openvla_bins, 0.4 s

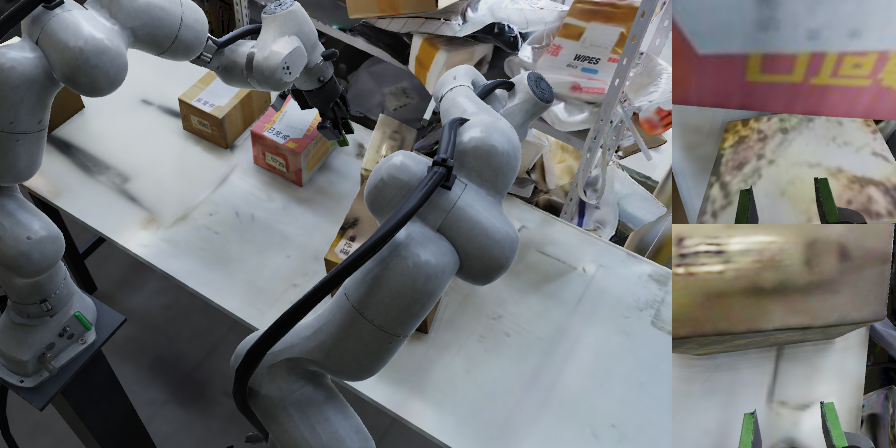R 225 -146 1546, -42 29 86, 30 -85 43, 40. L 22 -198 1571, 39 65 66, 27 -76 59, 39. Camera 1260, 0 -61 -79

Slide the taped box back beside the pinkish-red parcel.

125 127 135 129 127 127 116 125 127 133 129 127 128 114
